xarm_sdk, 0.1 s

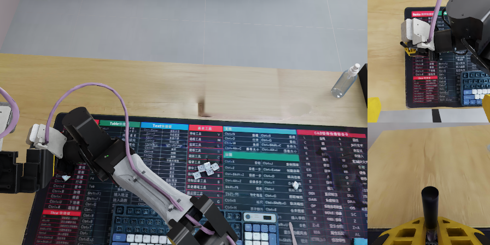R 367 349 95, -2 92 -40, 100 1 -3, 9. L 271 291 313, 47 -2 -88, 0 -100 2, 94. Camera 75 0 852, 47 2 -88, 6 -100 1
right.set_servo_cartesian([366.5, 348.7, 94.5, -176.1, -66.5, 87.3])
right.set_gripper_position(84)
left.set_servo_cartesian([270.6, 290.5, 313.4, 178.6, -28.2, 0.8])
left.set_gripper_position(850)

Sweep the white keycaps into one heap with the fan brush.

right.set_servo_cartesian([366.3, 349.4, 97.7, -177.5, -66.5, 88.8])
right.set_gripper_position(0)
left.set_servo_cartesian([270.5, 290.5, 313.4, 178.6, -28.2, 0.8])
